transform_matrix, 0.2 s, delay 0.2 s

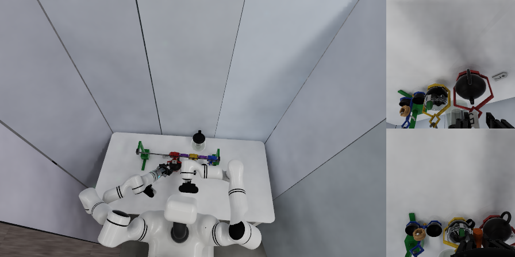R 358 -13 198, 34 0 -94, 1 100 0, 15. L 393 111 175, 60 -35 -72, 52 85 2, 27. Camera -103 -35 1409, 54 1 -84, 6 -100 3
right matrix: -0.939 0.012 0.343 0.358 0.013 1.000 0.000 -0.013 -0.343 0.004 -0.939 0.198; gripper: 0.015
left matrix: -0.605 0.521 0.602 0.393 0.388 0.853 -0.349 0.111 -0.695 0.022 -0.718 0.175; gripper: 0.027

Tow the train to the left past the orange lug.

right matrix: -0.938 0.011 0.346 0.353 0.029 0.999 0.044 -0.015 -0.345 0.052 -0.937 0.197; gripper: 0.000
left matrix: -0.533 0.635 0.559 0.409 0.482 0.771 -0.416 0.110 -0.695 0.048 -0.717 0.240; gripper: 0.028
